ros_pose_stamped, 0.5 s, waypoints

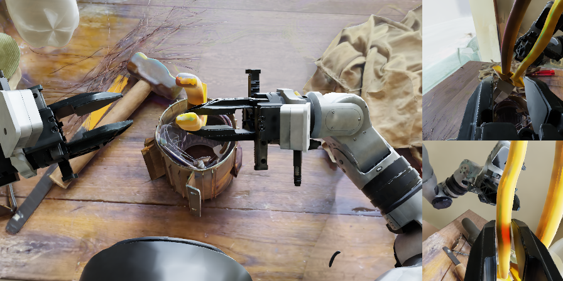R 230 13 273, -22 95 21, 84 7 54, 14. L 229 96 286, 46 -89 -4, -88 -45 -16, 26. Camera 4 -24 754, 39 3 -92, 9 -100 0
right_pose: {position: {x: 0.2304, y: 0.0132, z: 0.2734}, orientation: {x: -0.232, y: -0.585, z: -0.639, w: 0.442}}
right_gripper: {position: 0.0140}
left_pose: {position: {x: 0.2286, y: 0.0958, z: 0.2863}, orientation: {x: 0.584, y: -0.422, z: 0.620, w: 0.310}}
left_gripper: {position: 0.0265}

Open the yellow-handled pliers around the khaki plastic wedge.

right_pose: {position: {x: 0.2303, y: 0.0131, z: 0.2733}, orientation: {x: -0.232, y: -0.584, z: -0.640, w: 0.442}}
right_gripper: {position: 0.0000}
left_pose: {position: {x: 0.2377, y: 0.0586, z: 0.3101}, orientation: {x: 0.482, y: -0.492, z: 0.647, w: 0.327}}
left_gripper: {position: 0.0260}
